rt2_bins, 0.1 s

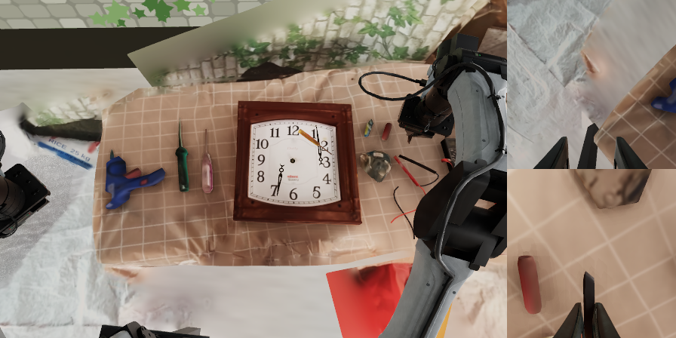R 506 -308 52, 13 -8 -99, -30 -95 4, 9. L 212 414 168, 8 26 -96, 82 -57 -9, 31. Camera 101 16 702, 39 4 -92, 10 -99 0

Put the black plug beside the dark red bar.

0 128 128 125 128 128 128 255 128 128 128 128 128 128 172
